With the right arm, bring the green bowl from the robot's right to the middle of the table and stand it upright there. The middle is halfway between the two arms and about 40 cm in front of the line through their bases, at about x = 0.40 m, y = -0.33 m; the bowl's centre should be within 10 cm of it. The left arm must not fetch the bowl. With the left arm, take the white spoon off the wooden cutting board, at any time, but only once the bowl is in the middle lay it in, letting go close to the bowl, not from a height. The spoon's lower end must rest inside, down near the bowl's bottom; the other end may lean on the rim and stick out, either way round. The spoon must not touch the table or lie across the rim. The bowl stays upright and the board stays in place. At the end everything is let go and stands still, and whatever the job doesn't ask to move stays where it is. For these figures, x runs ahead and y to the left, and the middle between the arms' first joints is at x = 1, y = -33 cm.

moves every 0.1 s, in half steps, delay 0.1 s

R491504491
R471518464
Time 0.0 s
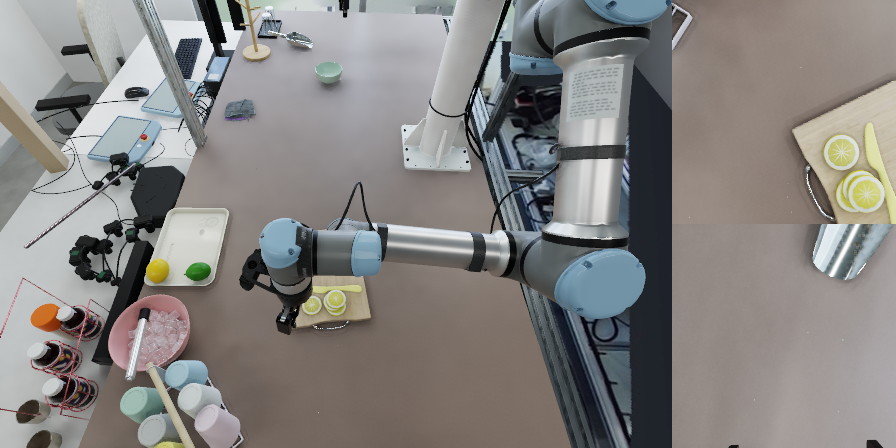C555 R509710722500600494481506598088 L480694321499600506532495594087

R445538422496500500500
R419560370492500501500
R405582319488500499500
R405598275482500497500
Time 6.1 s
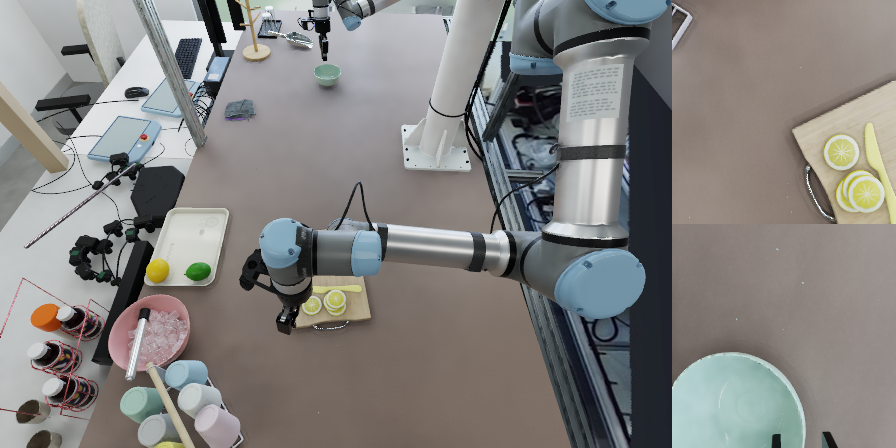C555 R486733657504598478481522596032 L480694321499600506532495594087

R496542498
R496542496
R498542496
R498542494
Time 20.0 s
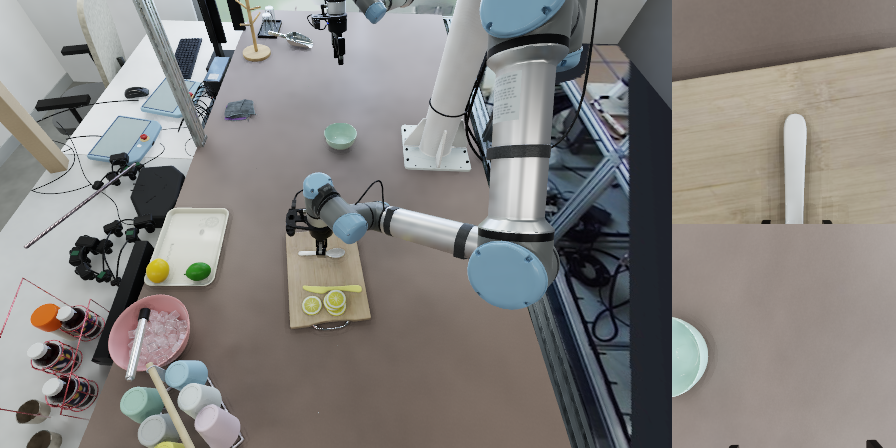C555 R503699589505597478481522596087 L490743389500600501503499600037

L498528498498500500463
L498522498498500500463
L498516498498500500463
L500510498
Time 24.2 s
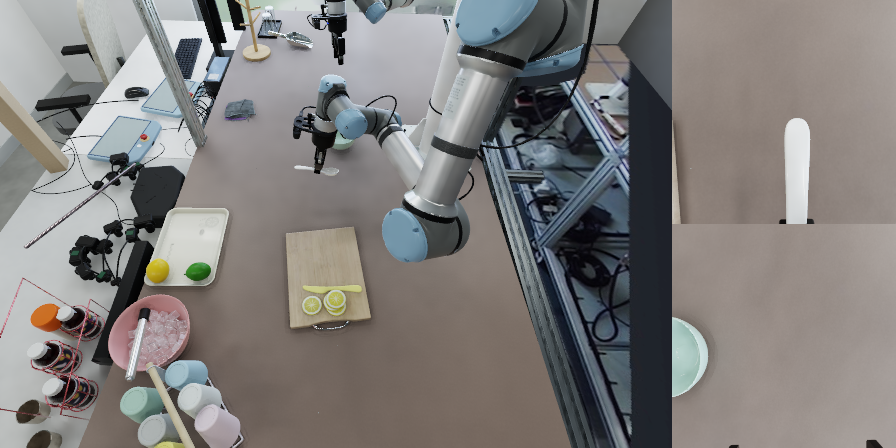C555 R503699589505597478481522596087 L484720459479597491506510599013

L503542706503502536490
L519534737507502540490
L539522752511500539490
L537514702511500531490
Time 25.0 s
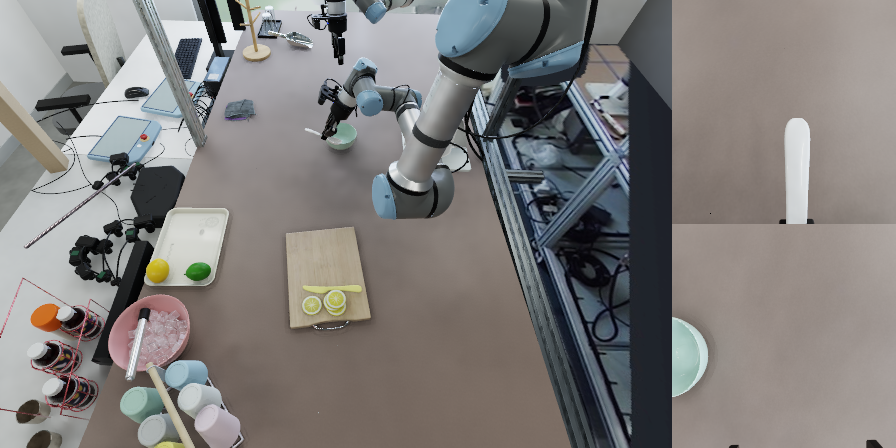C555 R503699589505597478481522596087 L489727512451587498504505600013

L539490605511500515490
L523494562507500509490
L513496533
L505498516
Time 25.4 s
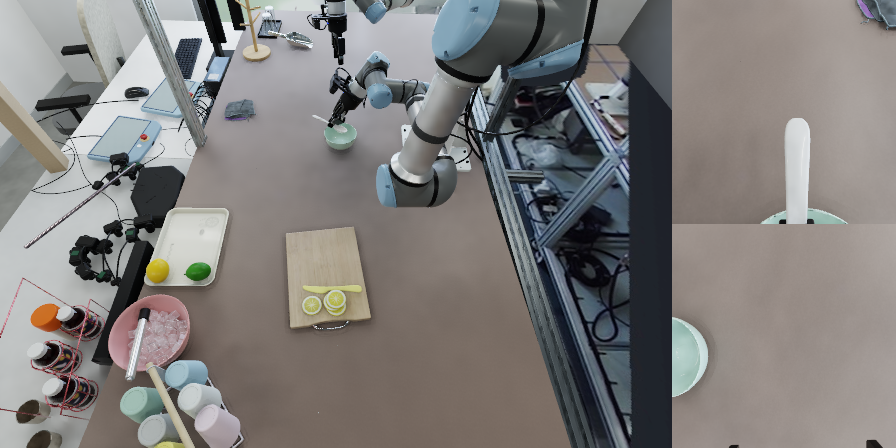C555 R503699589505597478481522596087 L494726526444583502504500600013

L503500508
L500500504
hold
hold
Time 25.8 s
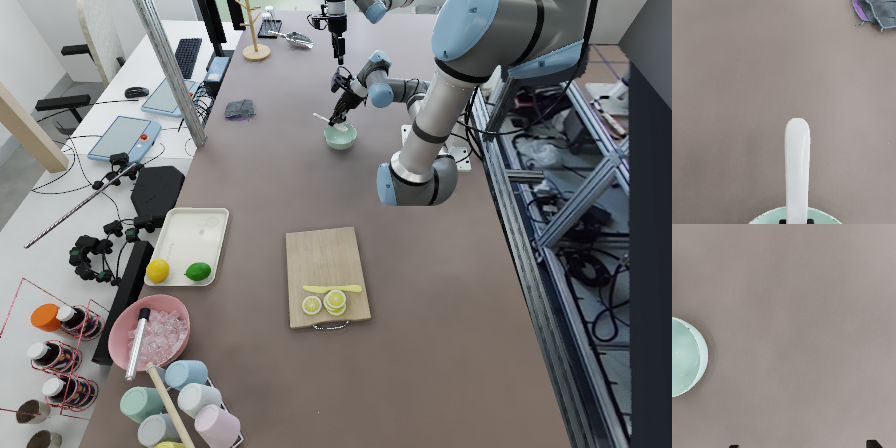C555 R503699589505597478481522596087 L495726528444583502504500600013

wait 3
L500508498
L500518498
L500526498
L502532498
L502536498
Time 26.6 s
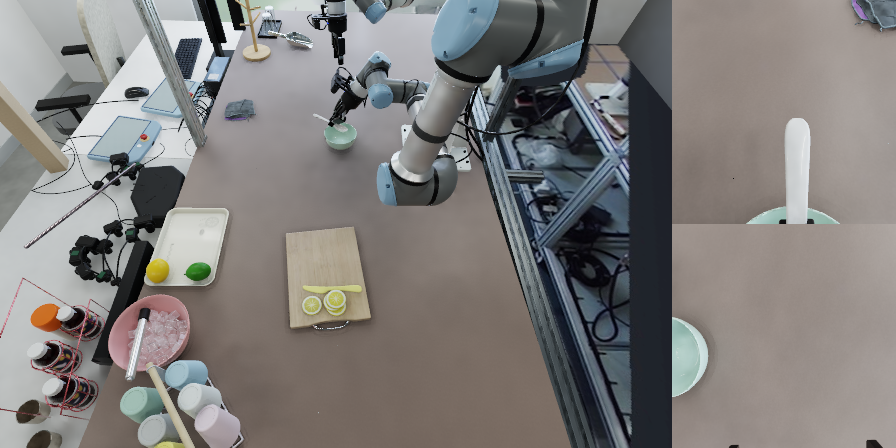C555 R503699589505597478481522596087 L494727528444583503504500600013

L502536498
L500536498
L500536496
L500536496
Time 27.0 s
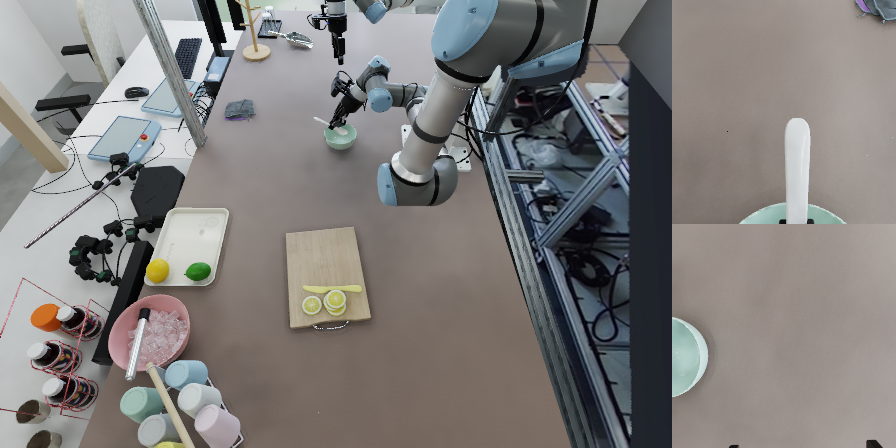C555 R503699589505597478481522596087 L494731528444583503504500600013

L502538496
L502538496
L502538496
L500536496
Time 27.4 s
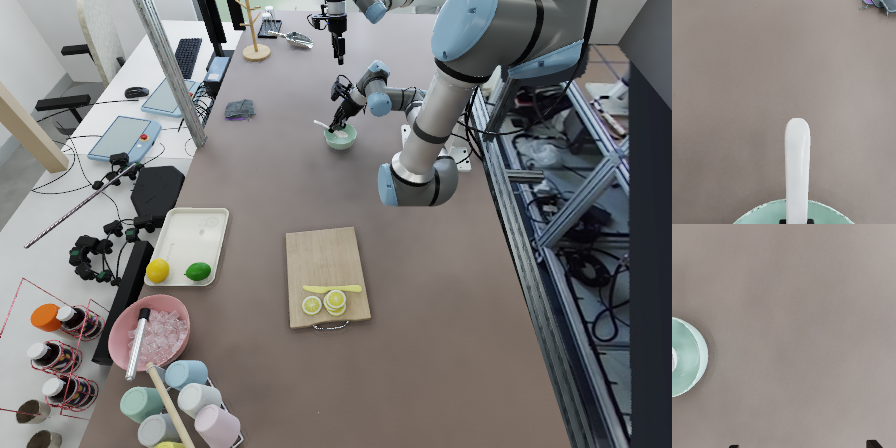C555 R503699589505597478481522596087 L494735528444583503504500600013

L500532498
L500526498500500500515
L500520498500500500515
L502514498500500500515
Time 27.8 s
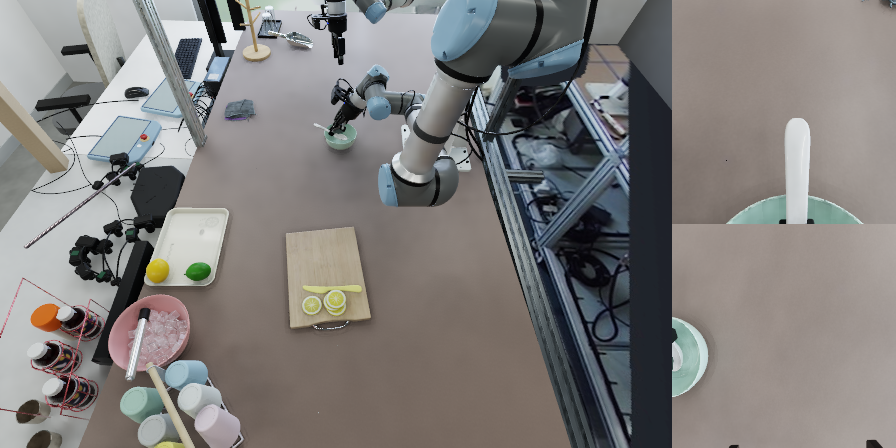C555 R503699589505597478481522596087 L494739528444583503504500600013

L502510498500500500515
L502506496500500500510
L502504496
L500488496
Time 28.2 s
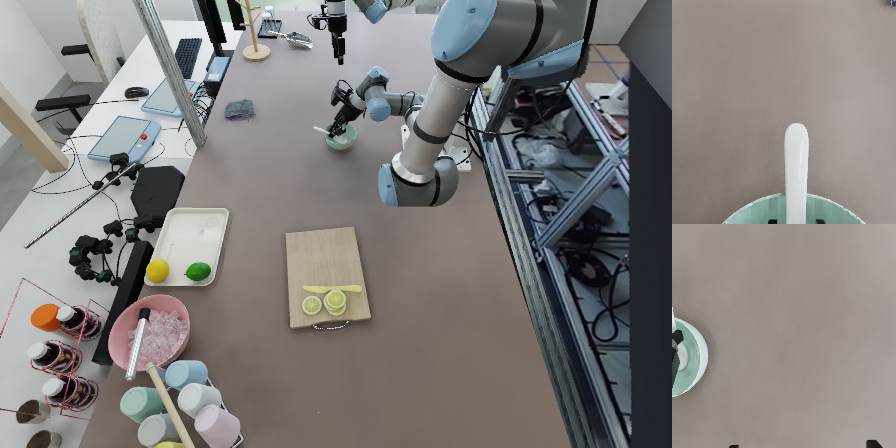C555 R503699589505597478481522596087 L495740528444583503504499600028

L500470496
L499438492
L499412486
L497386458
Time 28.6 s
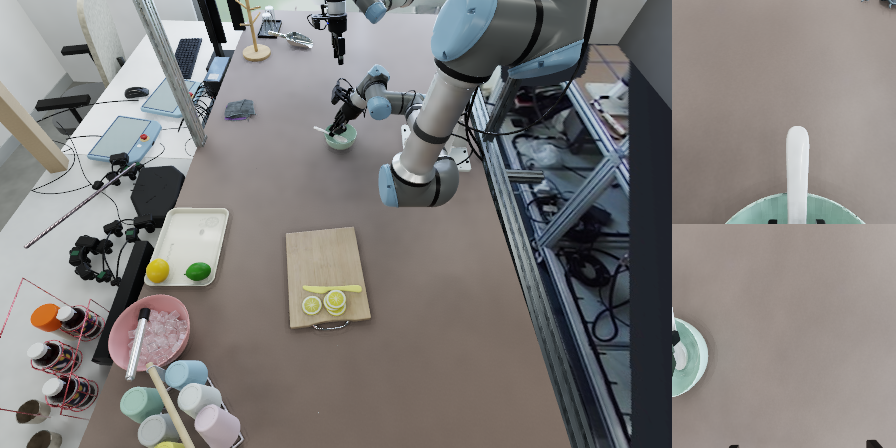C555 R503699589505597478481522596087 L495737528444583503504499600028

L494370430
L492370396498500500540
L492374372498500500540
L491406394500500500540
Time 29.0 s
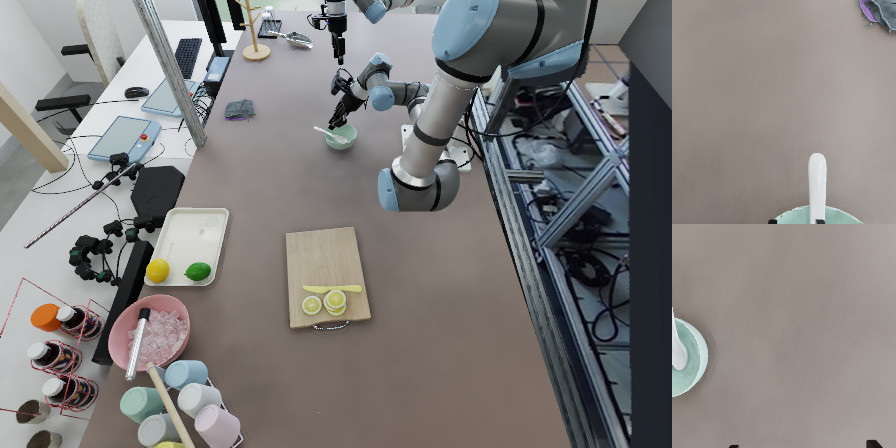C555 R503699589505597478481522596087 L495723521444583503504500600028

L494420400500500500540
L494432408500500500540
L494450432500500500533
L496464452500500500520
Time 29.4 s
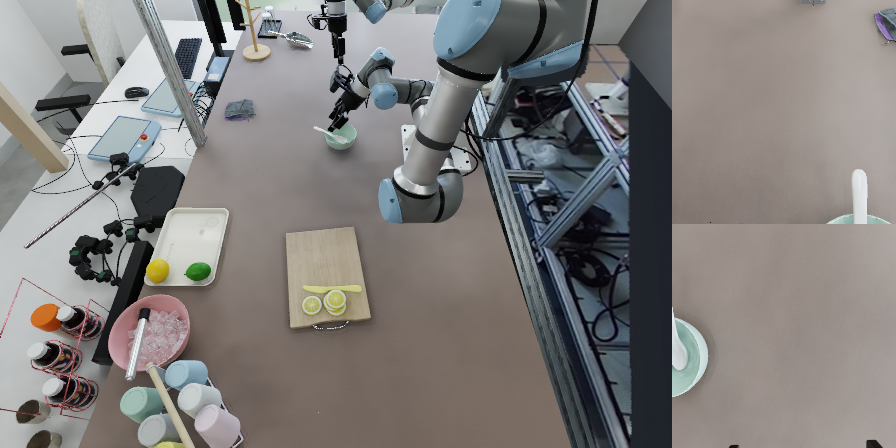C555 R503699589505597478481522596087 L494713509444583503504500600068

L496478472500498500520
L497488484500498500510
L497492492
L498496494
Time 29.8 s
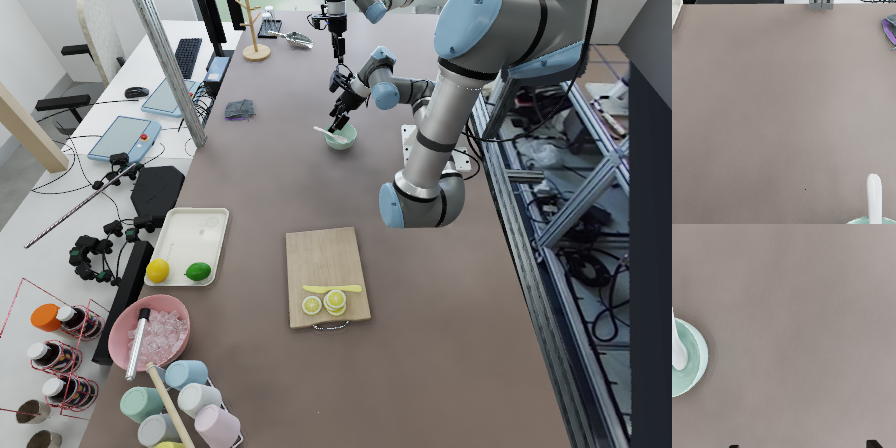C555 R503699589505597478481522596087 L494710504444583503504500600087

L498496496
hold
hold
hold
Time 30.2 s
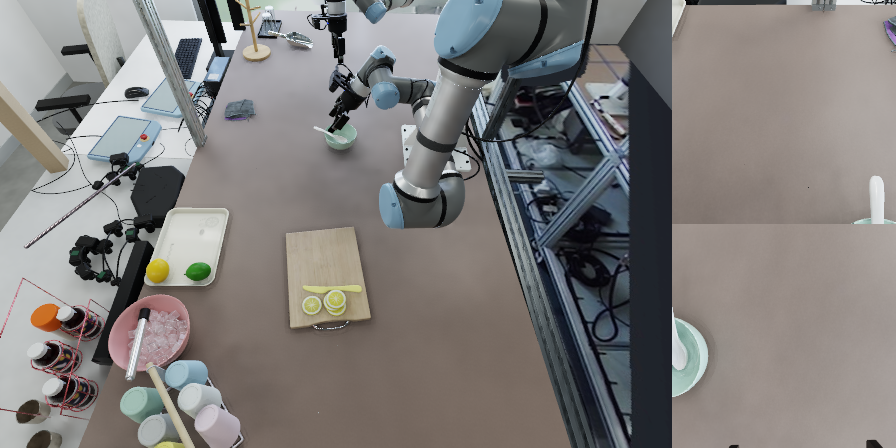C555 R503699589505597478481522596087 L493709504444583502504500600087

hold
hold
hold
hold
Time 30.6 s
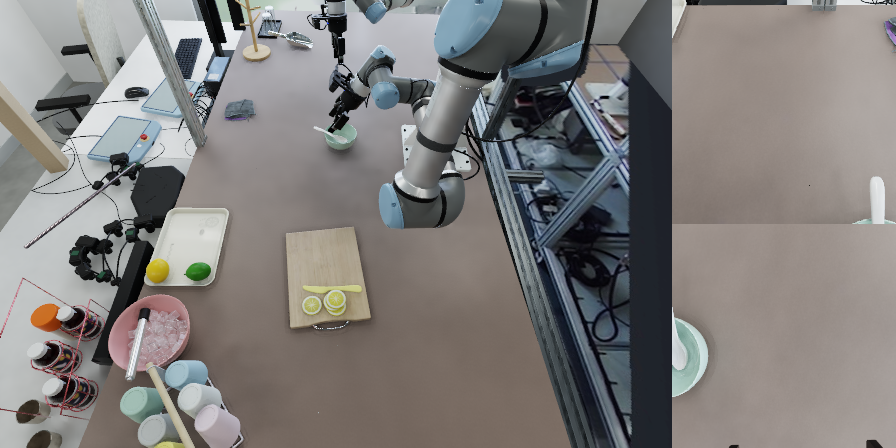C555 R503699589505597478481522596087 L493709504444583502503500600087

hold
hold
hold
hold
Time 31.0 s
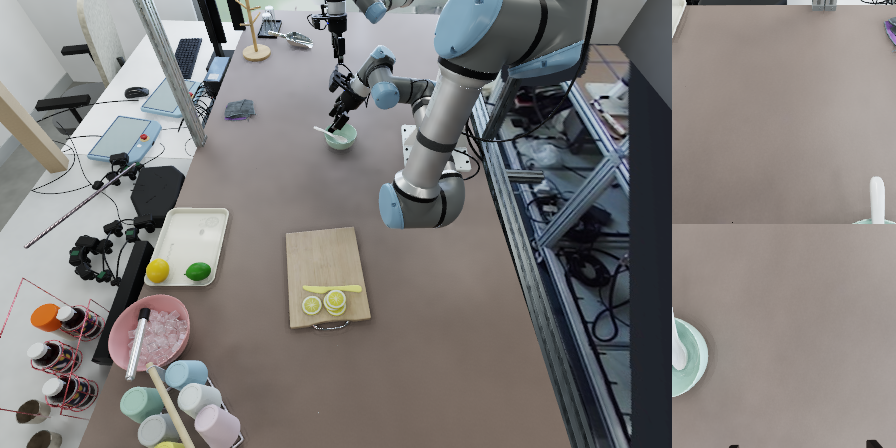C555 R503699589505597478481522596087 L493709504444583502504500600087

hold
hold
hold
hold
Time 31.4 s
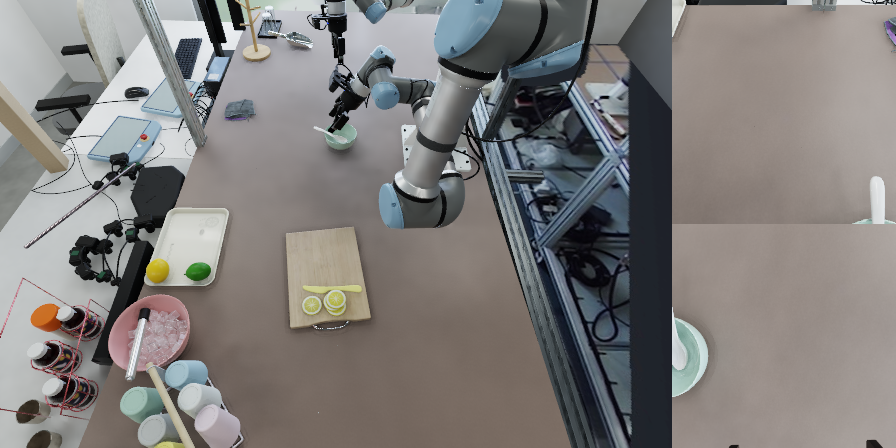C555 R503699589505597478481522596087 L493709504444583502504500600087

done
